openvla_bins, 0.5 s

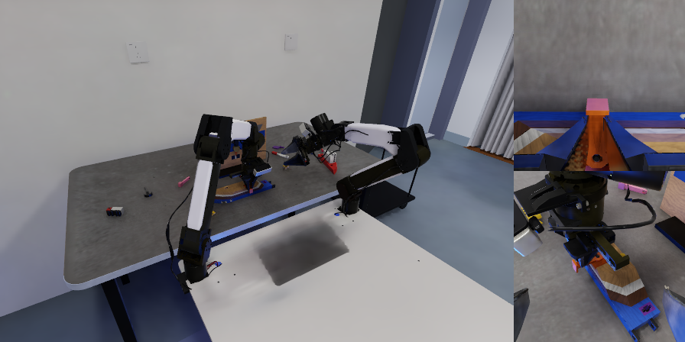R 108 -50 1088, -87 42 24, 0 -50 87, 87. L -29 64 1130, 0 87 50, -84 26 -47, 10. Camera 666, 0 -87 -49

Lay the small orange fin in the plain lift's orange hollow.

128 128 128 128 128 128 255 128 128 128 128 128 128 65
